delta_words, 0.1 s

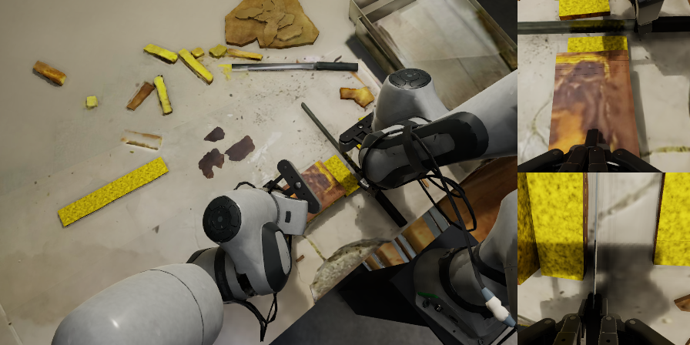R 286 911 249, 7 95 -31, 77 14 62, 17. L 83 885 207, 40 87 28, 55 1 -83, 1. Camera 943, 0 95 31, 100 0 0

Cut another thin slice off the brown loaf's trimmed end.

R left 1 down 6 away 7 tipaway 1 tipright 1 close 17 L right 2 up 2 ccw 1 tipright 1 close 1
